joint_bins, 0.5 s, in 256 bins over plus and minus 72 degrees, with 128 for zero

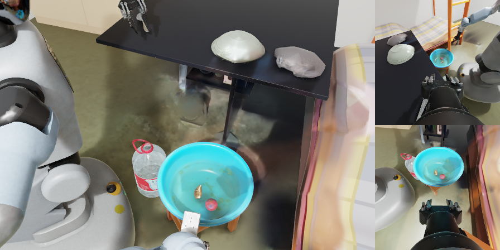R joints -127 24 72 106 26 -19 -47, 275 -431 465, 28 34 -90, 76 -65 -1, 60. L joints 76 25 -51 -100 -65 14 68, 424 234 811, 11 -62 -78, -99 -11 -5, 45. Camera 95 -718 1339, 33 60 -72, 88 -48 1

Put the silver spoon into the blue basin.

128 128 128 128 128 128 128 148 149 151 126 176 135 101 159 108
